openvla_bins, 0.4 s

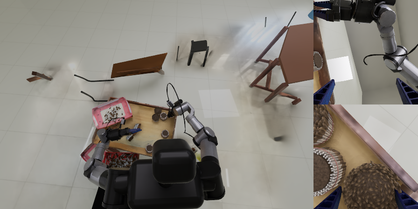R 139 85 1297, -24 15 96, 82 -51 28, 71. L -132 194 1062, 97 -25 5, -2 -27 -96, 87. Camera 1240, 1 -45 -89

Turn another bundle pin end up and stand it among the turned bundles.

129 130 132 128 129 129 173 128 128 128 128 128 128 218
